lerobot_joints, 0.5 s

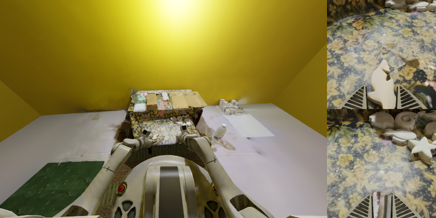R joints -54 -4 -14 -102 13 -55 -14, 551 -115 23, 65 8 -76, 12 -99 0, 28. L joints 59 18 12 -103 -2 42 -19, 523 119 19, 62 -35 -70, -49 -87 0, 45. Base. Camera 42 24 756, 78 0 -63, 0 -100 -1
{"right_j1.pos": -54.5, "right_j2.pos": -3.6, "right_j3.pos": -14.4, "right_j4.pos": -102.2, "right_j5.pos": 13.3, "right_j6.pos": -55.4, "right_j7.pos": -14.1, "right_grip.pos": 23, "left_j1.pos": 59.5, "left_j2.pos": 18.0, "left_j3.pos": 12.4, "left_j4.pos": -102.9, "left_j5.pos": -2.1, "left_j6.pos": 42.4, "left_j7.pos": -18.8, "left_grip.pos": 37, "forward.pos": 0.0, "left.pos": 0.0, "turn_left.pos": 0.0}

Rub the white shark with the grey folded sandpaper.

{"right_j1.pos": -48.3, "right_j2.pos": -11.0, "right_j3.pos": -22.0, "right_j4.pos": -105.6, "right_j5.pos": 14.5, "right_j6.pos": -59.6, "right_j7.pos": -3.2, "right_grip.pos": 19, "left_j1.pos": 59.5, "left_j2.pos": 18.0, "left_j3.pos": 12.4, "left_j4.pos": -102.9, "left_j5.pos": -2.1, "left_j6.pos": 42.4, "left_j7.pos": -18.8, "left_grip.pos": 34, "forward.pos": 0.0, "left.pos": 0.0, "turn_left.pos": 0.0}
